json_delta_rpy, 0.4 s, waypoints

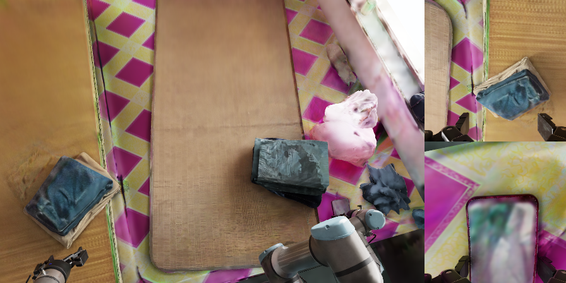R 242 -727 9, 19 -4 -98, 21 98 0, 87. L 374 390 451, 49 0 -87, 0 100 0, 87. Camera 174 -13 1632, 35 -13 -93, -29 -96 3

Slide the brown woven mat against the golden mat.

{"right": {"position": {"x": 0.0, "y": 0.0, "z": 8.0}, "rotation": {"roll": 0.4, "pitch": 0.5, "yaw": 0.6}, "grip": 1.00}, "left": {"position": {"x": 6.7, "y": -12.5, "z": -15.0}, "grip": 0.54}}
